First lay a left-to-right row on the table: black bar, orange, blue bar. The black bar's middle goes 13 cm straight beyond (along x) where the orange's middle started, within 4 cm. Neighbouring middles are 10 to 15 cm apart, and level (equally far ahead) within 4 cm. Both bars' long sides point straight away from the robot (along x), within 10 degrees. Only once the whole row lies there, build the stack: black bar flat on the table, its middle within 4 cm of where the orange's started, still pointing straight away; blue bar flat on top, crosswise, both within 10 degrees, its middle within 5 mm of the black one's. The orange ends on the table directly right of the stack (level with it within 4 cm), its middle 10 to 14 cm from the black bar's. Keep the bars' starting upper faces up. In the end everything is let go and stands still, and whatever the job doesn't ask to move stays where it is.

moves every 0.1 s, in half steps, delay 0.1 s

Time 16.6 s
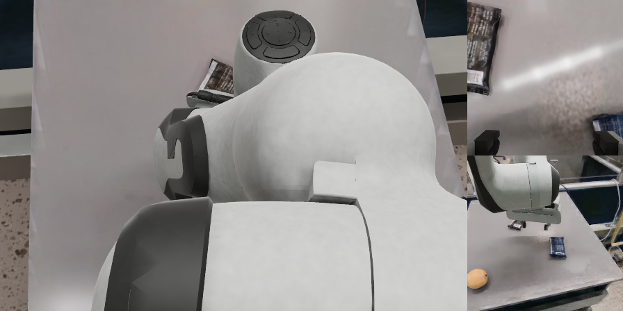C566 R510712345501600502596500473076e512578264

R451526566494522503500
R449526566494520503500
R453526564494520503500
R457526562494520501500
R460526557494518501500
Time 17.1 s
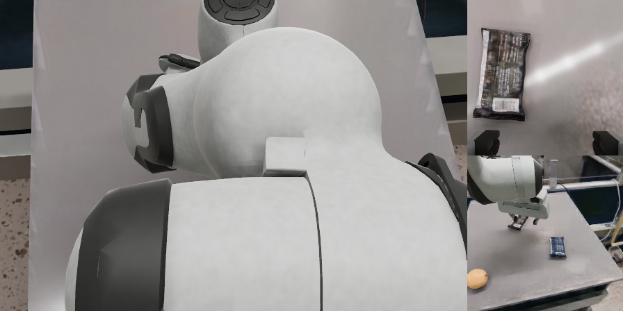C566 R500712357501600502593500463076e508583269

R465526548494516501500
R476526537494514503500
R482526532494514503500
R485524528494512503500
R485522526494512501500
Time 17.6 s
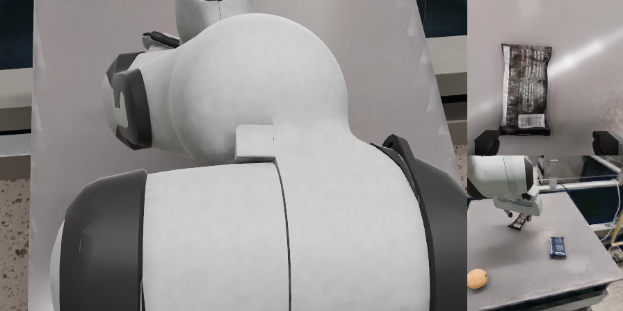C566 R495712363501600502591500459076e505586272

R483522524494512501500
R483522524494512501500
R483522524496510500500
R486524522496510502500
R490524515494510503500
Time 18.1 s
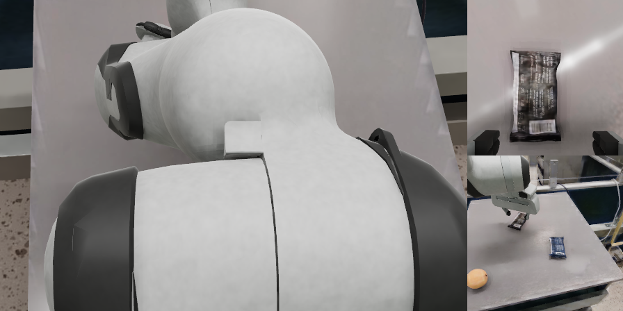C566 R493712366501600502590500457076e504588274

R495524513494508503500
R497522510494508501500
R497522508494508501500
R497522508494508501500
R497520508496506502500
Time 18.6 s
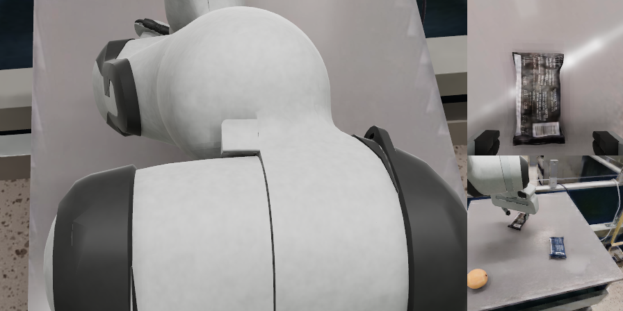C566 R492713366501600501589500455076e504589275

R497516506
R498508504
hold
R500496500
R500492498
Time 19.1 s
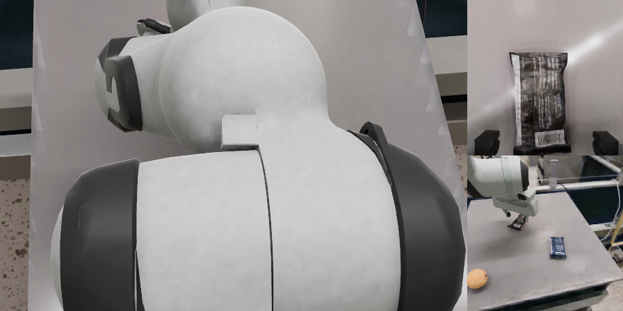C566 R492716367500600500589500454076e504592277

R500494496
R500494496
R499496494
R499496494
R499496494
R499496494
R499496494
R501500506
R504506518
R505524528500496500500
R506542537
R506554536
R506562532
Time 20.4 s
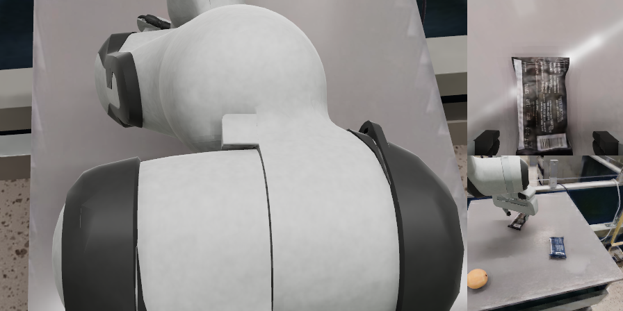C566 R492717369500600500589500453076e504593278

R507556525
R507546521500494498500
R507534521502494498500
R509526521504494498500
R508522519504494498495
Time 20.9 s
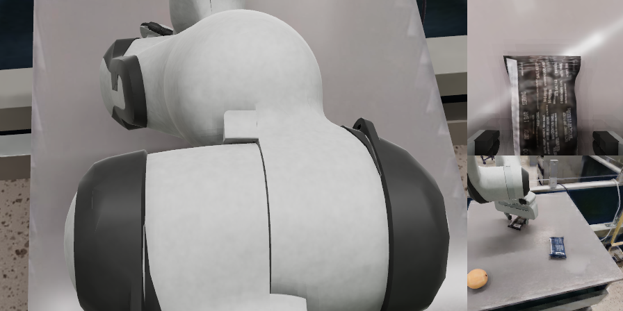C566 R492723370499600498588500453076e504598280

R508520519504494498495
R506518517504494498495
R506518517504494498495
R506518517504494498495
R506518517504494498495
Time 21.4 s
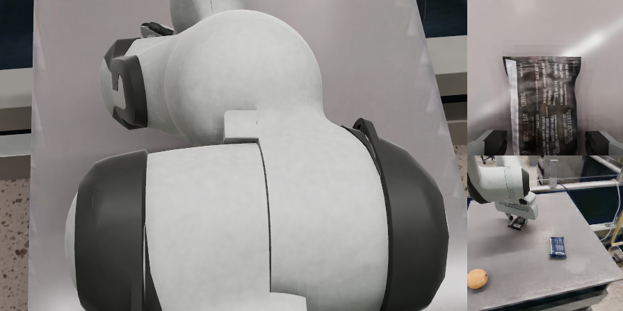C566 R492723370500600498589500454055e504598281

R506518517504494500495
R504514514502496500495
R503510510502498500495
R502508504500498500495
R502504500500500500495
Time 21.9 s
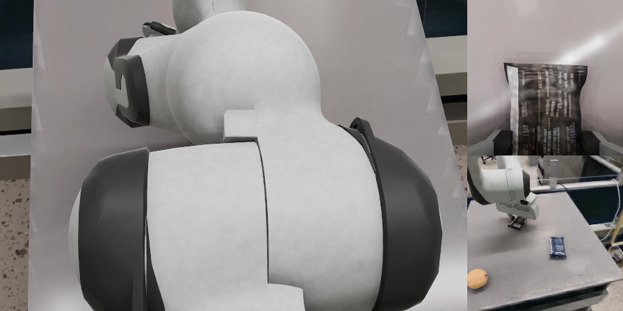C566 R493725373500600500590500456050e504600282

R502502498500500498495
R502502496500500498495
R502502496500500500495
R502494496500500500509
R502486496
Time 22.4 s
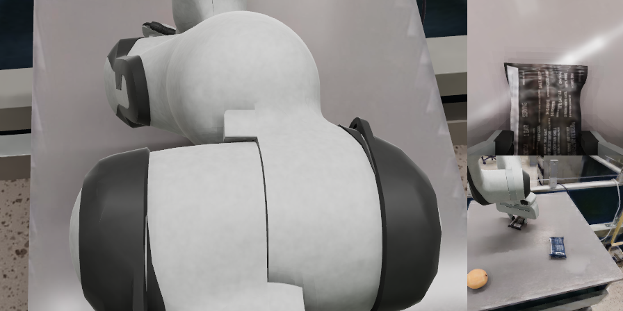C566 R493725373500600500590500456050e504600282

R499472492500498500500
R497456488500496500500
R494452485
R489448479500494500500
R491452477
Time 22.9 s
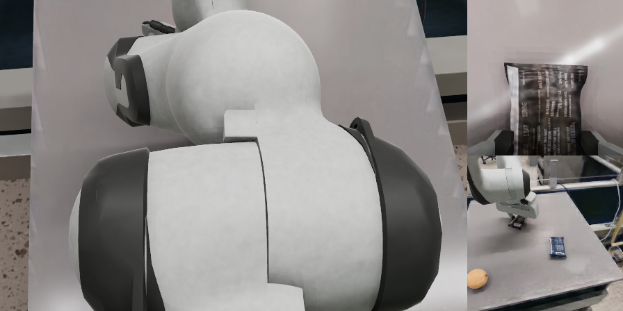C566 R493723374500600501590500457050e504600282

R491458475
R493462475
R495466476
R495466478
R496468480
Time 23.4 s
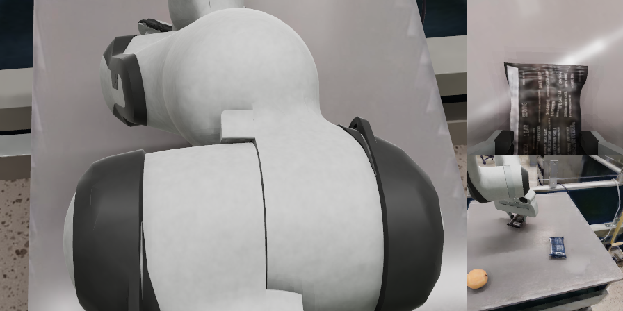C566 R492721372501600501591500459050e503598280

R496474484
R499484490
R502494496
hold
R502508504
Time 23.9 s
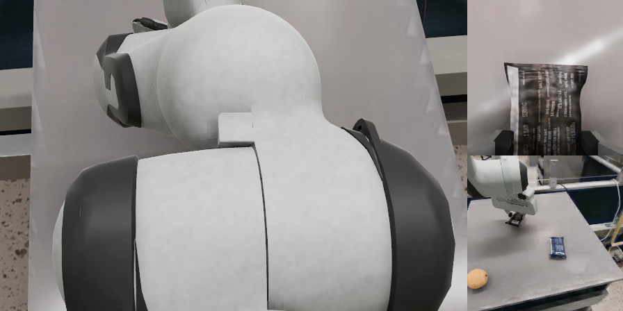C566 R491717370501600500591499459050e503594278

R503508506
R501506506
R501506506
R499506506
R499506506
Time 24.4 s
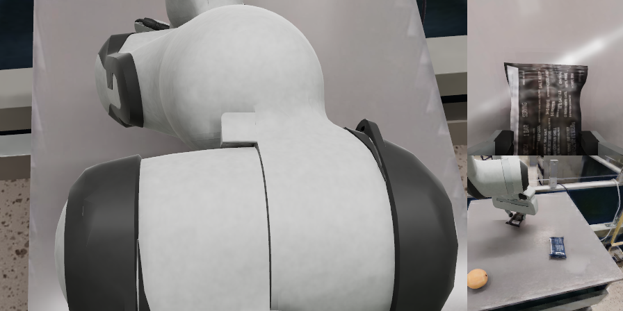C566 R492717370501600500591499459050e504594278

R497506506
R499506506
R499504506
R499502508
R499502508
